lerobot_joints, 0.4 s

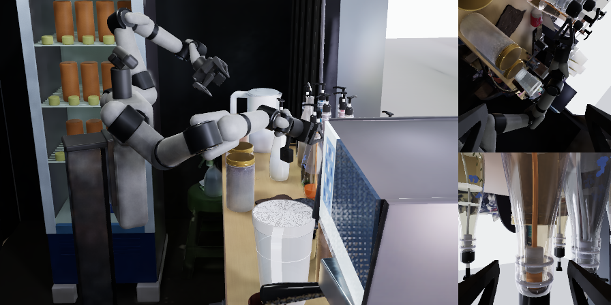R joints 42 124 75 -123 -53 -17 -23, 562 -178 216, 88 23 -42, -26 97 -1, 62. L joints -10 154 -2 -128 -126 74 18, 362 173 324, 23 -87 -43, 64 -20 75, 90. Camera -304 -1635 767, 34 87 -34, 93 -36 0
{"right_j1.pos": 42.2, "right_j2.pos": 123.6, "right_j3.pos": 75.3, "right_j4.pos": -123.4, "right_j5.pos": -53.1, "right_j6.pos": -17.1, "right_j7.pos": -23.0, "right_grip.pos": 69, "left_j1.pos": -9.8, "left_j2.pos": 153.7, "left_j3.pos": -2.1, "left_j4.pos": -128.0, "left_j5.pos": -125.6, "left_j6.pos": 74.4, "left_j7.pos": 18.5, "left_grip.pos": 100}

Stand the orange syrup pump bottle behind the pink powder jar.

{"right_j1.pos": 40.9, "right_j2.pos": 126.0, "right_j3.pos": 72.6, "right_j4.pos": -122.6, "right_j5.pos": -52.4, "right_j6.pos": -15.0, "right_j7.pos": -22.2, "right_grip.pos": 22, "left_j1.pos": -9.8, "left_j2.pos": 153.7, "left_j3.pos": -2.1, "left_j4.pos": -128.0, "left_j5.pos": -125.6, "left_j6.pos": 74.4, "left_j7.pos": 18.5, "left_grip.pos": 100}
